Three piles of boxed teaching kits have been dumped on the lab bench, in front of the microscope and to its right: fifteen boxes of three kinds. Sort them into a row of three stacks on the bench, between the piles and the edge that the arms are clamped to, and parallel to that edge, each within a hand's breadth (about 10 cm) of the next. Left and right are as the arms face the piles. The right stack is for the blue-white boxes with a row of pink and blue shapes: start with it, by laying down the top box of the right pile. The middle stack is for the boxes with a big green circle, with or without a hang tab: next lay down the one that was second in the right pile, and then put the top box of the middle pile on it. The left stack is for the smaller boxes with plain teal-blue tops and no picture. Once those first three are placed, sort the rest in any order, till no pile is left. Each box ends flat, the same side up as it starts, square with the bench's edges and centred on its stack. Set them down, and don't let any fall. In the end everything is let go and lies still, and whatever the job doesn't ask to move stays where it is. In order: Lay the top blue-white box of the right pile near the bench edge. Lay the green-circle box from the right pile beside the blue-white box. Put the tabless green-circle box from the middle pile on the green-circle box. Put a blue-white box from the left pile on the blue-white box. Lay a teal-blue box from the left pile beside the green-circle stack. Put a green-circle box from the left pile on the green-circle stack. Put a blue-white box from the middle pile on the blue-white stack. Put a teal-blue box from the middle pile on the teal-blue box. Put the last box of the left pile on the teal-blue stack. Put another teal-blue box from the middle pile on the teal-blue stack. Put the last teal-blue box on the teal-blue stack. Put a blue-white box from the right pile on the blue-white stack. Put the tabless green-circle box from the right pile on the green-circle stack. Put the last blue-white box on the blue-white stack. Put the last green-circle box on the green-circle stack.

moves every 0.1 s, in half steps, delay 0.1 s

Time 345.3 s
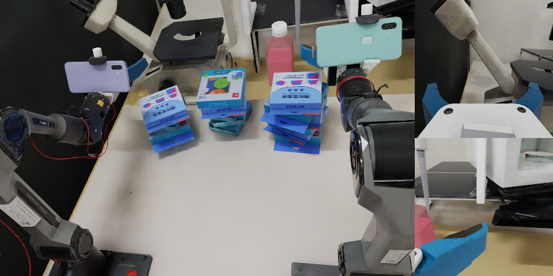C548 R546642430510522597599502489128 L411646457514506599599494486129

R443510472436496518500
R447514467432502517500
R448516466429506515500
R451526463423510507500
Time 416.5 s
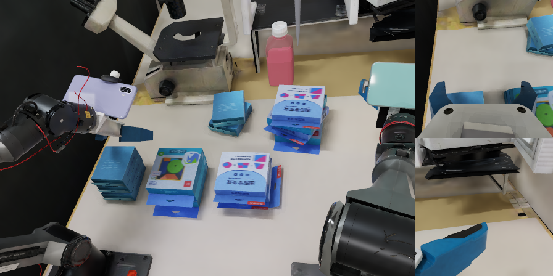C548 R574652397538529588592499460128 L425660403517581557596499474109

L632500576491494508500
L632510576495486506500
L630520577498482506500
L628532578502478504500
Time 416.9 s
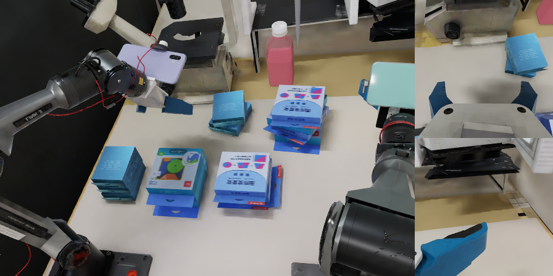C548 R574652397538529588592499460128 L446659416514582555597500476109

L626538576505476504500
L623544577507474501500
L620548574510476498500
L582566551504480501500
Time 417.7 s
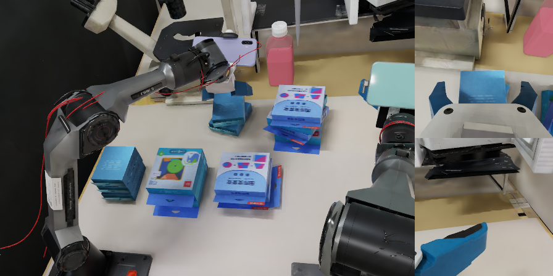C548 R574652397538529588592499460128 L479674436505579561600499494109

L494506498
L493506497
L493506497
L494508495
L494508495
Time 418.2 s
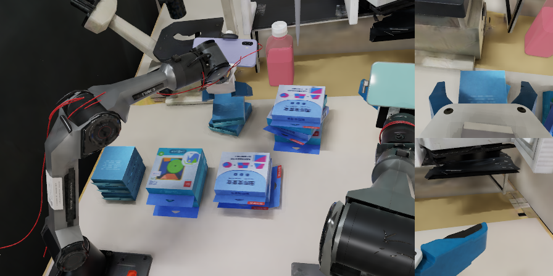C548 R574652397538529588592499460128 L479674436504579561600499495109

L495508493
L495508493
L495506496
L497504497
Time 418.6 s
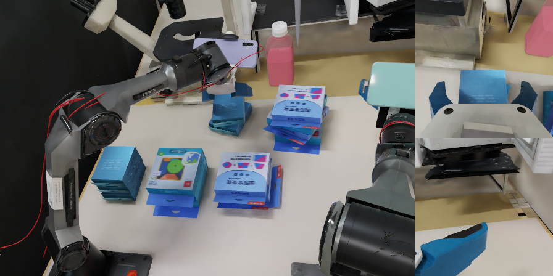C548 R574652397538529588592499460128 L479674436504579561600499495109

L498504499
L498502499
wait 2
L503526497502506501500
L507550495502512501500
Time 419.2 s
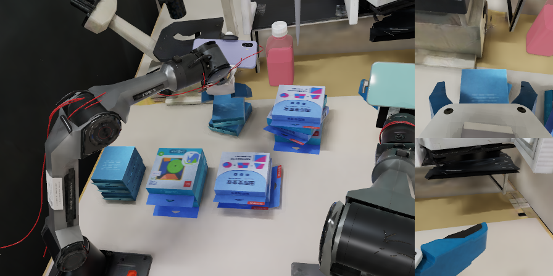C548 R574652397538529588592499460128 L478675436503579561600500495109

L510550498500510500500
L514532501501508496500
L513512506502504494484
L511504506503502497484
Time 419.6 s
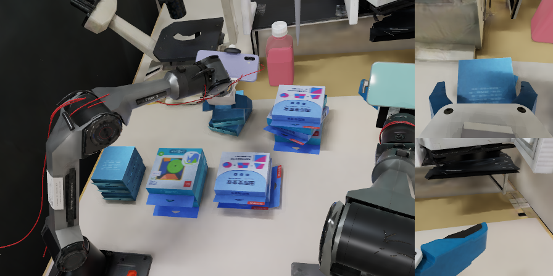C548 R574652397538529588592499460128 L478683434504580560600502490102

L508498506503502497491
L503498505
L505498504
L505498504
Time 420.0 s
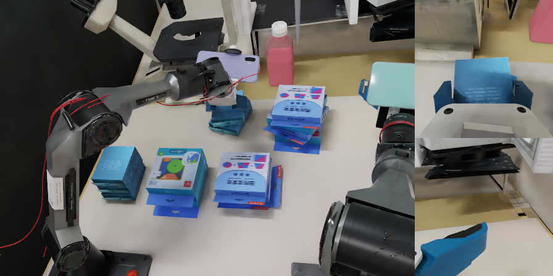C548 R574652397538529588592499460128 L478683434505579561599502490093

L505498504501500498460
L505498504501500498460
L502500504501500498463
L503500503500500497466
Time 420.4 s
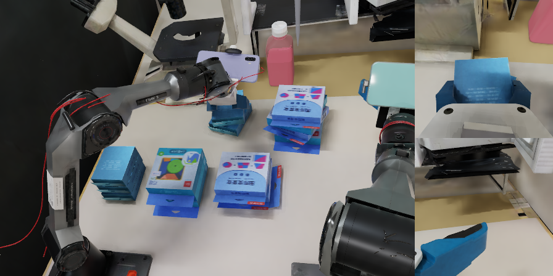C548 R574652397538529588592499460128 L479683435505579561599501490085

L502500501498500499466
L503500500500500500467
hold
L495472496
L488444493
L448424468
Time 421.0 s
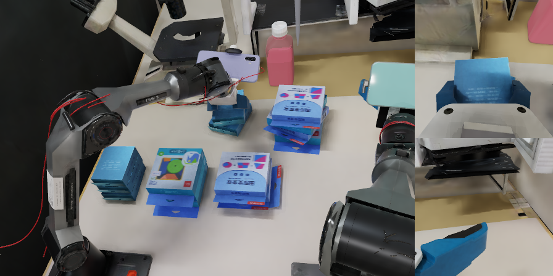C548 R574652397538529588592499460128 L479682434506579560599501489084

L411408448501502498490
L376412431
L361428424502504501490
L361440421
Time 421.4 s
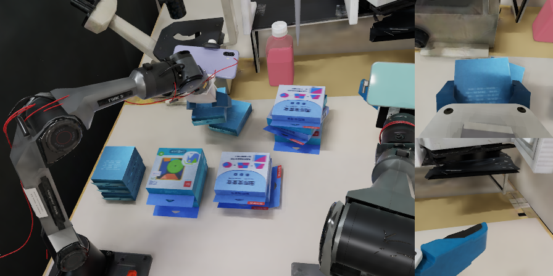C548 R574652397538529588592499460128 L465670426506579560599501489084

L364442421501506498490
L364454421501506498490
L360464418501508498490
L359478417502508501490
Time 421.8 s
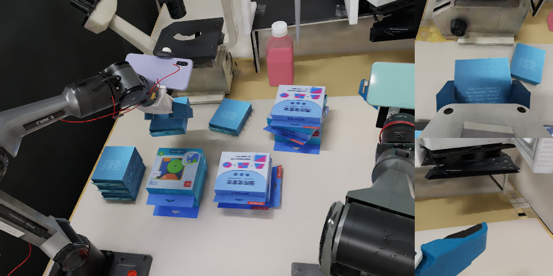C548 R574652397538529588592499460128 L441662412507579560599501487084

L359486414502508501490
L362494417502506501490
L365500416502506501490
L399526437
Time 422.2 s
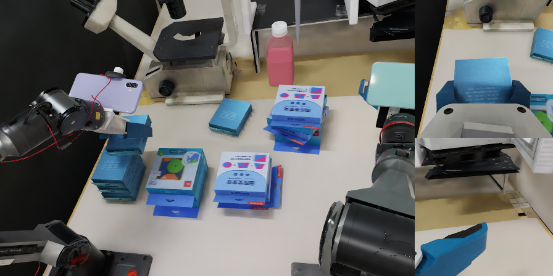C548 R574652397538529588592499460128 L414659397509579561599500485084

L437552454499506502490
L475542477
L494516495
L502496504506504499490
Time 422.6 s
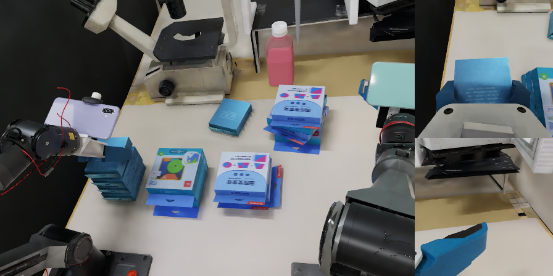C548 R574652397538529588592499460128 L406667390509581558599501484084

L505490507506502499490
L503492505
L503494503
L502494504
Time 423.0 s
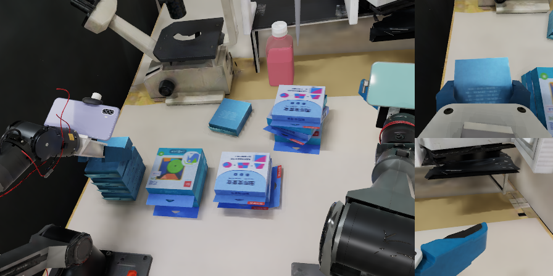C548 R574652397538529588592499460128 L406667391510580559599501483084

L502496501
L502496501
hold
hold
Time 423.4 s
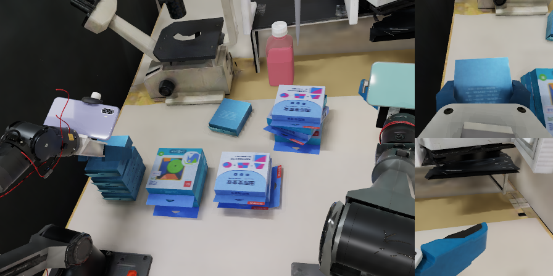C548 R574652397538529588592499460128 L406666391510579560598501483084

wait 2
L498508499
L498516496497500500490
L498516496497500500526
L500512497497500500526
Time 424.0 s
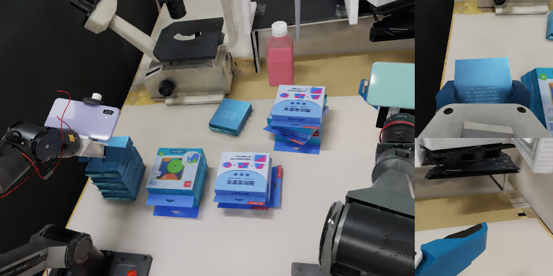C548 R574652397538529588592499460128 L406667391510579560598501482089

L500476497499500502520
L500446497
L531424515497504500500
L566420533497508500500
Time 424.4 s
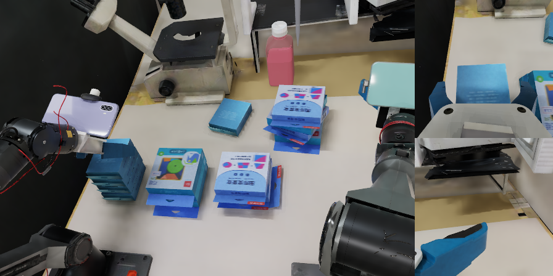C548 R574652397538529588592499460128 L407661392510579561598501482108

L607460556497512500500
L628504570496512502500
L641532580496514502500
L647534588498516499500
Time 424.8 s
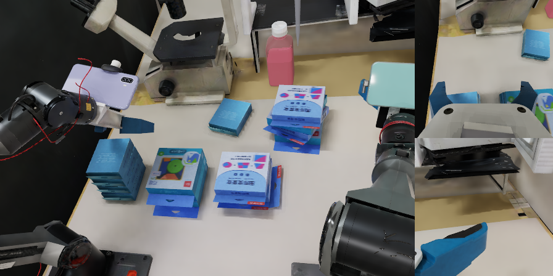C548 R574652397538529588592499460128 L427656403515579559596501473108

L650542591501518498500
L650548588501518498500
L649560587501518498500
L644568586501516498500
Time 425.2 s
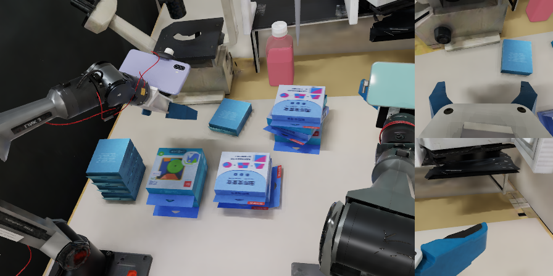C548 R574652397538529588592499460128 L452664417522579557593501463108

L643572584501516498500
L640572582501514498500
L612570568500510500500
L587568552500506500500
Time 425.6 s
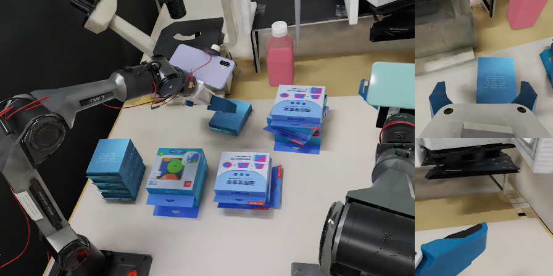C548 R574652397538529588592499460128 L472675429527579555590500456108

L546546529
L520524514
L506506505
L503500505
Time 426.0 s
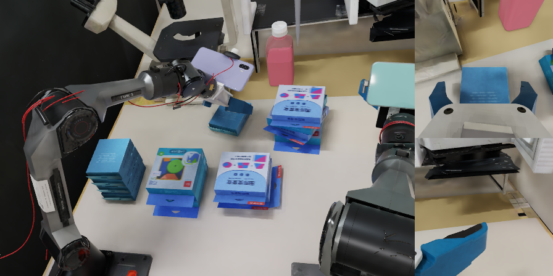C548 R574652397538529588592499460128 L480682434527579555589501454108

hold
L498504499
L497504497
L497504497
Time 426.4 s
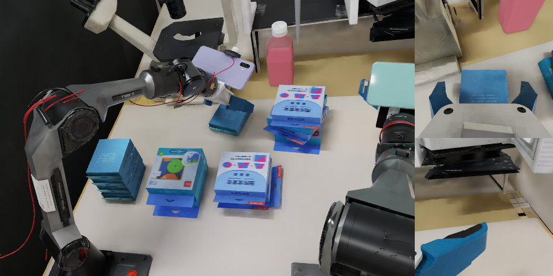C548 R574652397538529588592499460128 L481682435528579555589500455108

L498504499
L497504497
L498502499
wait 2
L498526499
L498550499
L500554497
L500546497
L503524497500502500484
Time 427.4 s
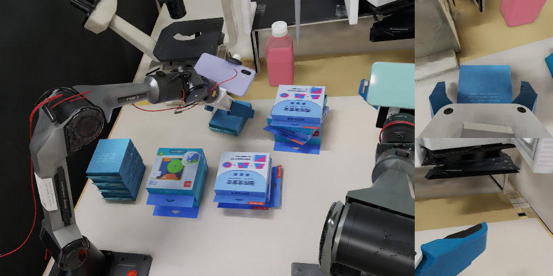C548 R574652397538529588592499460128 L480688434527579555589501455108

L504510498501502498484
L501504498501502498492
L501504498
L500504497
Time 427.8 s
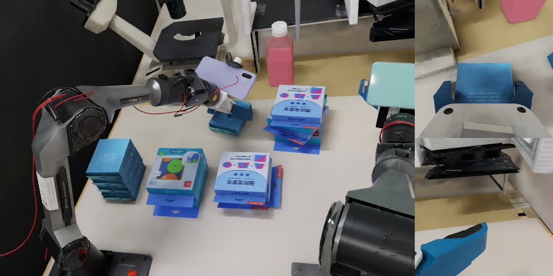C548 R574652397538529588592499460128 L480690435527579555589501455093

hold
L500502497500500500460
L500500500500500500460
L498500499500500500464
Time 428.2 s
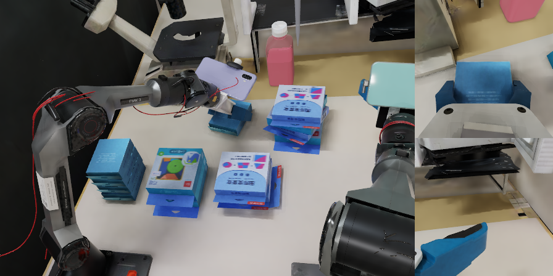C548 R574652397538529588592499460128 L481690434528579555589501454086

L498500499500500500466
L498500499500500500467
L498500499500500500467
L494472498
L489444494
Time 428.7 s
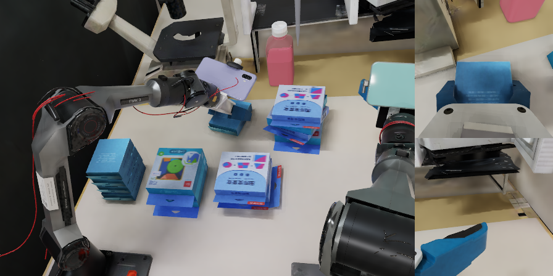C548 R574652397538529588592499460128 L481690434528579555589501454084

L452412474500496500490
L422390457500492500490
L393388442501488498490
L372398435500486500490
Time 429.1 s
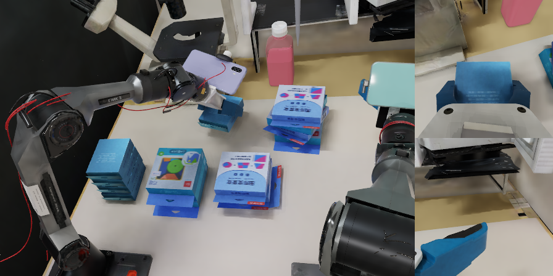C548 R574652397538529588592499460128 L472675427527579556590500456084

L363408431499484502490
L364410429499482502490
L364414426499482502490
L361422424499482502490
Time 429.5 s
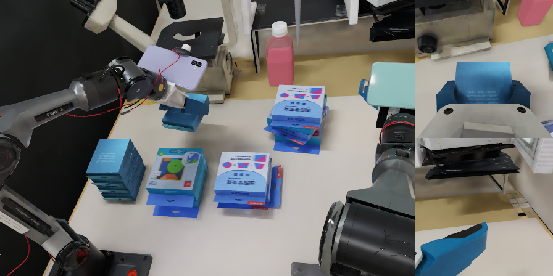C548 R574652397538529588592499460128 L450660416521579558594501465084

L355432421499482502490
L353442417499484502490
L353448415499484502490
L354450413497486500490
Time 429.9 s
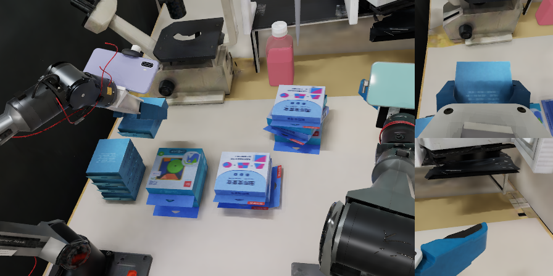C548 R574652397538529588592499460128 L426649403515578560597501475084

L372490422497488500490
L392530430497490500490
L438568455497494500490
L475582480
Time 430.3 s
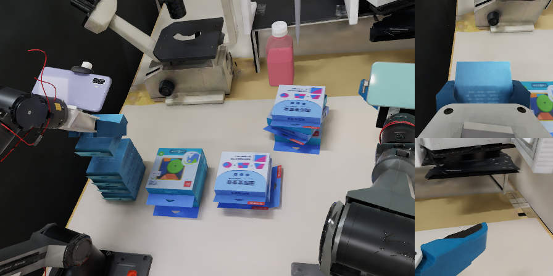C548 R574652397538529588592499460128 L408650392510579560598501482084

L502548501
L507514511507502498490
L506492512507500498490
L506488512
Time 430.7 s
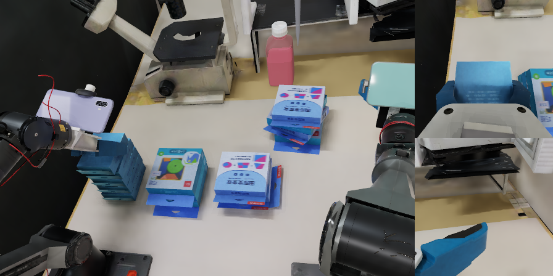C548 R574652397538529588592499460128 L406660390510580559598501482084

L502488510
L504490508
L502490507
L502492507
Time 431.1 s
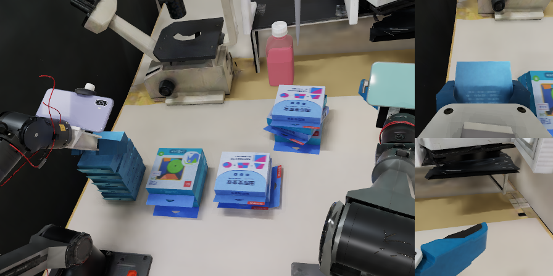C548 R574652397538529588592499460128 L406659390510580560598501482084

L502492504
L502494504
L500494503
L500494503
L502496501
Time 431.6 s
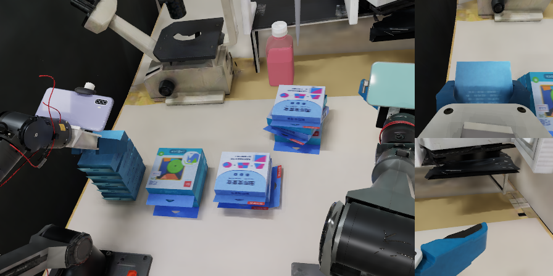C548 R574652397538529588592499460128 L406659391510579561598501482084

hold
hold
hold
R477510522489494507500 L498508499
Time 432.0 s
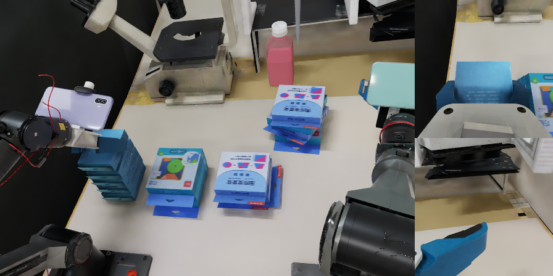C548 R574652397538529588592499460128 L406658391510579561598501482084

R451520545480486515500 L497516497
R412532565459482526500 L497518497499500502527
R384544571441482535500 L498520496497500500527
R365546558427486533500 L494482498497498500521
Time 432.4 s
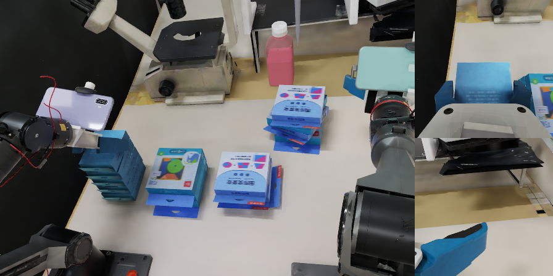C548 R565653406528543586595502469128 L406659392511578561598501482097

R362546543421494531500 L491448498499496502500
R360544530419502524500 L464406525510488500514
R356544528418504516500 L439384551520478498514
R374550519436504510500 L414380575530472498512
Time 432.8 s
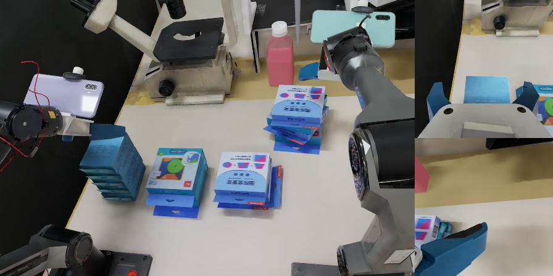C548 R538658418513580558596504473128 L402643397507572569599501489122

R397554509455502505500 L410386586534468496506
R441542496473502501500 L409388596535468495500
R476524491486502501500 L409384604538468495500
R499508489493504499500 L423402592529476495500
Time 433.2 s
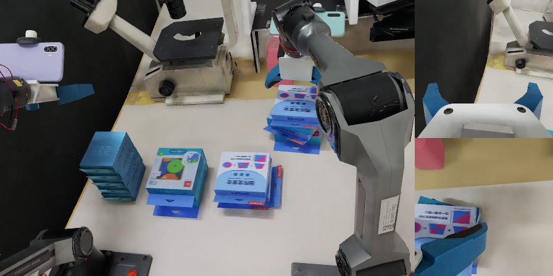C548 R524664421511589543596501473128 L388625410495558582600499506127

R505502491 L434420578523482498500
R505504491 L462458547510492498500
R505504491 L483488525
R503504493 L497508510
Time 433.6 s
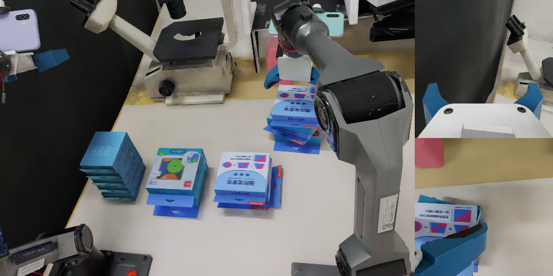C548 R524665420512590542596501472128 L378612421487547587599497516127

R504504495 L499510504
L499508504
L499510504
L500508503
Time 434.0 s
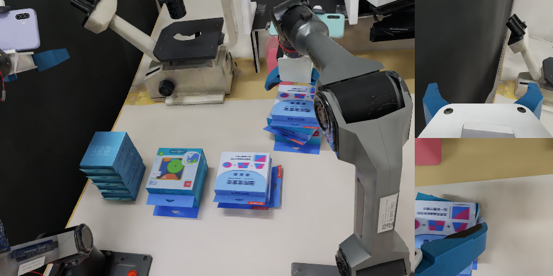C548 R524665419512590541596500471128 L378612422488548587599496516127

L499506502
hold
hold
hold
